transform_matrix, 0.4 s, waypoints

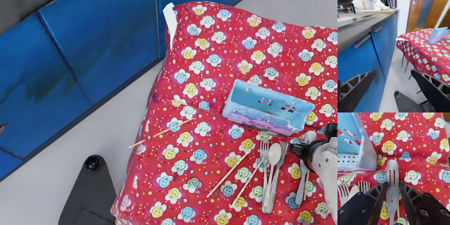R 459 -333 18, 34 1 -94, 4 -100 0, 28. L 257 404 158, 77 -30 -56, -37 -93 -1, 82. Camera 158 -62 950, 29 11 -95, 34 -94 0
right matrix: 0.940 0.039 0.338 0.459 0.039 -0.999 0.009 -0.333 0.338 0.005 -0.941 0.018; gripper: 0.028
left matrix: 0.519 -0.374 0.769 0.257 -0.219 -0.927 -0.304 0.404 0.827 -0.011 -0.563 0.158; gripper: 0.082

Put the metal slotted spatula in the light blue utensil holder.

right matrix: 0.741 0.170 0.649 0.466 0.132 -0.985 0.107 -0.324 0.658 0.006 -0.753 0.129; gripper: 0.000
